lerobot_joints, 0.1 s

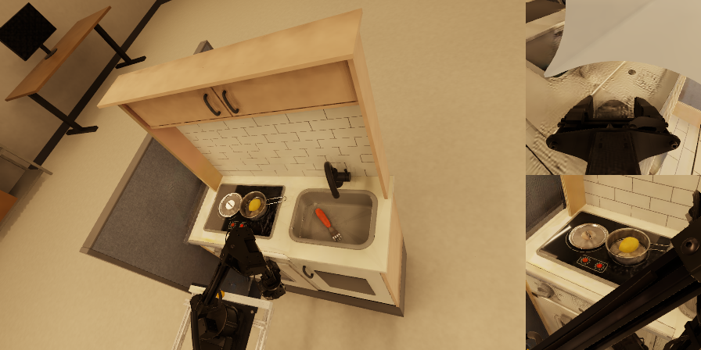R joints -50 49 51 -95 -61 58, 196 -24 1, 55 68 -48, 2 56 83, 54. Camera -11 -499 844, 47 50 -73, 25 -87 -43
{"j1.pos": -50.4, "j2.pos": 49.3, "j3.pos": 51.5, "j4.pos": -95.0, "j5.pos": -60.9, "j6.pos": 57.6, "grip.pos": 96}

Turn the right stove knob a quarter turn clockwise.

{"j1.pos": -50.3, "j2.pos": 49.3, "j3.pos": 51.5, "j4.pos": -95.0, "j5.pos": -60.9, "j6.pos": 57.6, "grip.pos": 98}
